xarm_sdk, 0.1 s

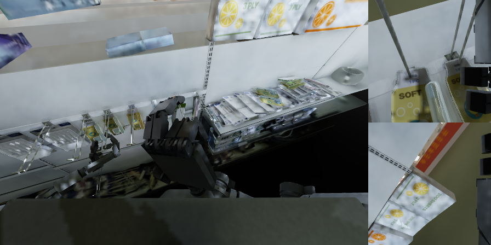R 273 14 403, 97 -25 -8, -1 27 -96, 76, tips -106 -34 153, -146 -115 151, -125 -136 151, -51 -80 42, -34 -101 42. L 413 477 76, 73 48 48, 30 -86 41, 51, tips -107 52 145, -124 106 144, -100 123 147, -47 84 40, -28 103 41. Base. Camera 36 -1 687, 64 0 -77, 0 -100 0
right.set_servo_cartesian([273.1, 13.6, 402.6, -94.8, 15.2, -105.7])
right.set_gripper_position(398)
right.move_thumb(-105.5, -34.5, 153.1)
right.move_index(-146.3, -114.6, 151.3)
right.move_middle(-125.4, -136.3, 151.0)
right.move_ring(-51.2, -79.9, 41.9)
right.move_little(-34.5, -101.1, 42.3)
left.set_servo_cartesian([413.3, 477.1, 76.1, 40.5, -50.6, 165.7])
left.set_gripper_position(260)
left.move_thumb(-107.3, 51.9, 144.6)
left.move_index(-124.3, 106.0, 144.4)
left.move_middle(-99.7, 122.6, 147.0)
left.move_ring(-46.7, 83.6, 40.3)
left.move_little(-28.2, 103.2, 41.2)
base.move(0.0, 0.0, 0.0)

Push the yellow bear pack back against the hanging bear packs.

right.set_servo_cartesian([273.1, 13.6, 402.6, -94.7, 15.3, -105.6])
right.set_gripper_position(388)
right.move_thumb(-105.4, -34.7, 153.0)
right.move_index(-146.5, -114.9, 151.3)
right.move_middle(-125.7, -136.5, 150.5)
right.move_ring(-51.5, -80.1, 41.3)
right.move_little(-34.6, -101.2, 41.9)
left.set_servo_cartesian([375.0, 460.6, 75.3, 41.3, -50.6, 165.1])
left.set_gripper_position(252)
left.move_thumb(-107.4, 52.1, 144.5)
left.move_index(-124.4, 106.1, 144.2)
left.move_middle(-99.5, 122.3, 146.9)
left.move_ring(-46.8, 83.7, 40.2)
